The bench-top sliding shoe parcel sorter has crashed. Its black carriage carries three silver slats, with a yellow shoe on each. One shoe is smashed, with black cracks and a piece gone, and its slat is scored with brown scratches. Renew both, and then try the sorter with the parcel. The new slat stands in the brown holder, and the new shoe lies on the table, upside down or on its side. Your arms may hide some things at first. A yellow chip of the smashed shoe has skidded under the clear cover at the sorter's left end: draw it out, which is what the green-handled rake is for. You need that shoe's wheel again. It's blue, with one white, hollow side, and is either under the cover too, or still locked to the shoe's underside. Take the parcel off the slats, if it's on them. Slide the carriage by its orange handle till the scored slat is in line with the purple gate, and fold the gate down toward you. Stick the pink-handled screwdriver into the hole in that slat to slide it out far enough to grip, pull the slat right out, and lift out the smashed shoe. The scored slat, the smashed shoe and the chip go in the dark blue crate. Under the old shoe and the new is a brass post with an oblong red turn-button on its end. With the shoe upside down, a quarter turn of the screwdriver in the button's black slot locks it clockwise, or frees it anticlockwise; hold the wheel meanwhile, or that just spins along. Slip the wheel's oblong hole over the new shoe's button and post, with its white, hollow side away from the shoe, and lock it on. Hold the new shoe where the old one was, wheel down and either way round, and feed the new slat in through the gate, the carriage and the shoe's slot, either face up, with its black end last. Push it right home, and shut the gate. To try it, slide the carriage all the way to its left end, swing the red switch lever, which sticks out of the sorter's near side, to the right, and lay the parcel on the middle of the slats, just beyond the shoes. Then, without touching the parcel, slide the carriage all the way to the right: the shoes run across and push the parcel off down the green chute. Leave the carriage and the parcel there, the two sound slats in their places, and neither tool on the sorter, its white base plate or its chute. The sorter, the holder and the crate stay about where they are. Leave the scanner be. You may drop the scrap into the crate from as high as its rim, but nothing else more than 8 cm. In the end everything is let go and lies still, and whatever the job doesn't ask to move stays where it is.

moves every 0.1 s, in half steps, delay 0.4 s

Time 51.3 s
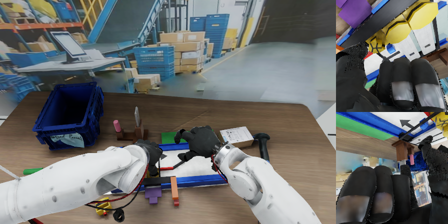C546 R509636339426567504517524404035e582608232 L483655332518598488495514599045e402588269

L498502501500500500480
L496504501498500501487
L496504501500500500487
L494504499500500500487
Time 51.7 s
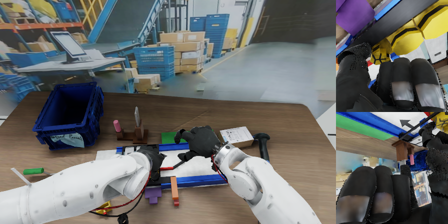C546 R509636339426567504517524404035e582608232 L484660331518597487496514599028e404590268

L494504499
L494504499
L494504499
L494504499
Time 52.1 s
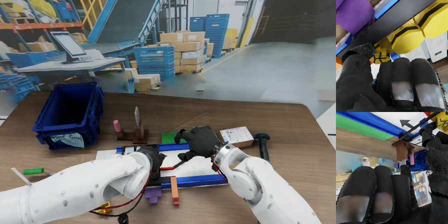C546 R509636339426567504517524404035e582608232 L484660331519597487496514599028e404590268

L494504499
L494504499
L494504499
L494504499
L494504499
L494504499
L494504499
R493494498485500510505 L497490503497498503490
R488490495470500520505 L498476504493496504490
R482480497460500527505 L504458505
R479478497453500531500 L509448505
R480476498449502532500 L508438506
R480476498449502532500 L505432506
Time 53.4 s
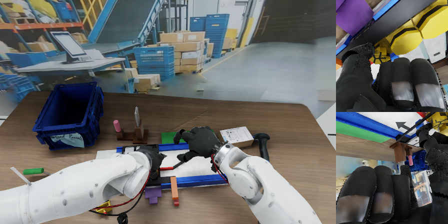C546 R507635337419559493515510402039e580608233 L483658331517597484494517598028e404589269

R479476497450500534505 L505406496508500494490
R479478497450500534505 L501384486515500490490
R479480497447500533500 L496378457535500476490
R477480498447500533500 L488384432549498465490e416500393
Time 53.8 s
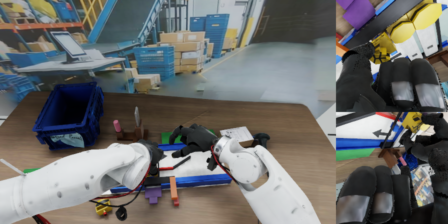C546 R502631335408531476517475405042e576610237 L484647331517597484494517598028e400585270

R477480498449500532500 L482402406546498462490e419502364
R478480495447500533500 L482406403543498462490
R478478495447500533500 L480430431539498468490
R478480495447500533500 L478456458532498473490
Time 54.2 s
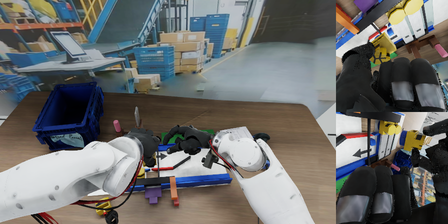C546 R497626333405496469528446421045e570611241 L482622323535593512493490599028e389580259

R478480495448500535505 L480484483535496471490e487500415
R476482494447500533505 L485498494540496467490e505524421
R479484494453500528500 L481518505540494464490
R482486494459500526500 L480518514546494462490
